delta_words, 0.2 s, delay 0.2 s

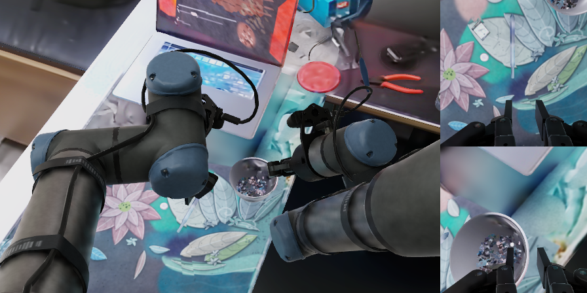R 120 926 648, -40 83 40, 90 27 34, 26. L -70 831 531, -2 100 1, 90 2 -43, 26. Camera 982, 0 79 61, 100 0 0

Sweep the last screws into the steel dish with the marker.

R right 28 up 57 near 27 tipaway 0 open 1 L open 1
